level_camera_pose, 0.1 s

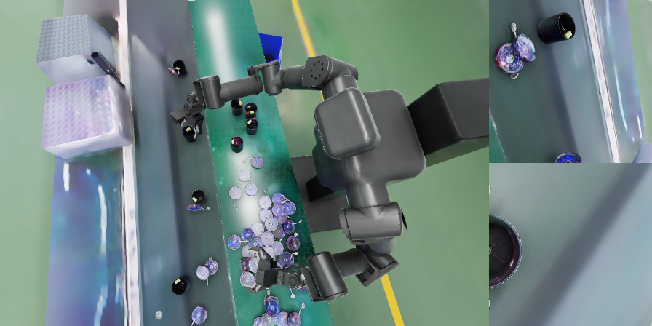R -271 1020 463, -34 86 -37, -74 0 67, 85. L -3 899 -128, -82 57 11, 15 2 99, 107. Camera 1071, 0 96 28, 100 0 0
R432755366466586463426500567085 L499725218418557511515502599107

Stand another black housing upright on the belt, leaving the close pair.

R441748368468587461423500564085
